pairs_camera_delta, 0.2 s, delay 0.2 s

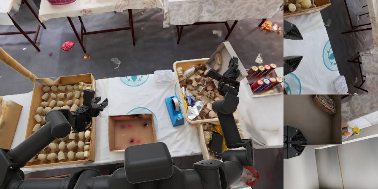R 551 -217 1011, 39 -78 48, 18 -45 -88, 2. L -228 32 1000, 23 -35 91, 95 26 -15, 37. Camera 1185, -2 -41 -91

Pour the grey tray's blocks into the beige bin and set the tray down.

R: position x=-71 y=+23 z=-7 rotation rx=+6.3 ry=+18.4 rz=-12.4 grip=-2 | L: rotation rx=+0.1 ry=+0.0 rz=+0.0 grip=+1
